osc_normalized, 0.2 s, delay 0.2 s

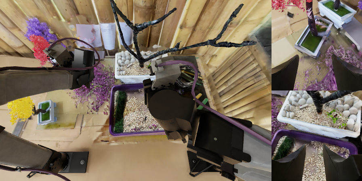R 250 -43 192, 91 25 -32, 27 -96 1, 31. L 397 345 78, 49 83 -26, 86 -51 0, 60. Camera 66 6 547, 42 0 -91, -1 -100 -1

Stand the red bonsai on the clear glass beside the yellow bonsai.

[0.000, 0.000, 0.000, 0.000, 0.000, 0.000, 0.29, 0.014, 0.006, -0.005, 0.000, 0.000, 0.000, -0.39]
